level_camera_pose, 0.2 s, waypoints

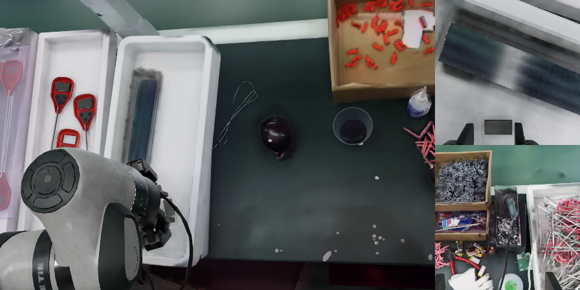R 423 582 77, 2 87 49, 100 2 -6, 89. L -316 867 90, -1 100 1, -26 -1 97, 41. Camera 985, -25 95 21, 97 25 0
R606645269502587549600502494089 L421717273499600501474499597041

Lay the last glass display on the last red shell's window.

L421720273500600500475500597041
